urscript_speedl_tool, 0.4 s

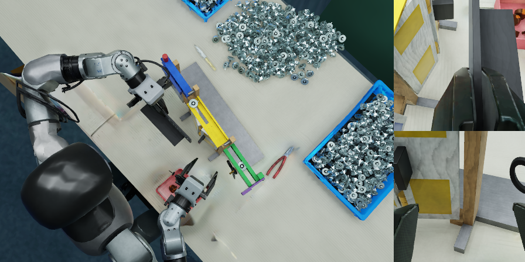R 23 889 41, 54 30 79, 82 3 -58, 60. L -87 824 185, 54 60 -59, -72 -3 -69, 5. Camera 1013, 0 99 16, 100 0 0

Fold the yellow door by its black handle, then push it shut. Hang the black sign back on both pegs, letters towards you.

speedl(in_tool([0.024, 0.118, -0.059, 0.09, -0.05, -0.07]), a=5) # right
rq_move(67) # right
speedl(in_tool([0.117, -0.046, 0.039, -0.20, -0.01, 0.16]), a=5) # left
rq_move(255) # left
